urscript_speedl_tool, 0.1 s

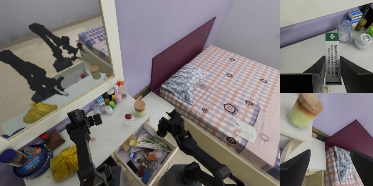R 153 742 418, -30 41 86, 55 -66 50, 64. L -333 724 382, -28 71 65, 92 0 39, 17. Camera 885, 0 77 64, 100 0 0

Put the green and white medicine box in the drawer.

speedl(in_tool([0.000, 0.000, 0.000, 0.00, 0.00, 0.00]), a=5) # right
rq_move(64) # right
speedl(in_tool([-0.040, 0.279, -0.119, -0.65, 0.20, 0.54]), a=5) # left
rq_move(223) # left
